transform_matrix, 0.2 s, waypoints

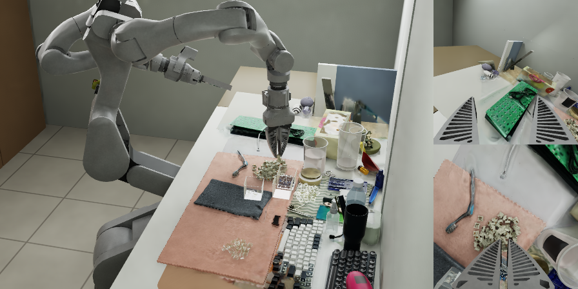R 339 -124 72, 3 -3 -100, 98 21 2, 12. L 207 250 165, 92 -2 -39, 12 -94 32, 119. Base. Camera -76 -1878 1071, 10 87 -48, 99 -12 0
right matrix: -0.209 0.977 0.031 0.339 0.977 0.210 -0.033 -0.124 -0.039 0.024 -0.999 0.072; gripper: 0.012
left matrix: 0.372 0.120 0.921 0.207 0.344 -0.939 -0.017 0.250 0.862 0.323 -0.390 0.165; gripper: 0.119
base: 0.000 0.000 0.000

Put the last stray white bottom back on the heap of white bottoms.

right matrix: 0.020 1.000 0.017 0.323 1.000 -0.020 -0.015 -0.132 -0.015 0.018 -1.000 0.072; gripper: 0.008
left matrix: 0.373 0.120 0.920 0.207 0.344 -0.939 -0.017 0.250 0.862 0.323 -0.391 0.165
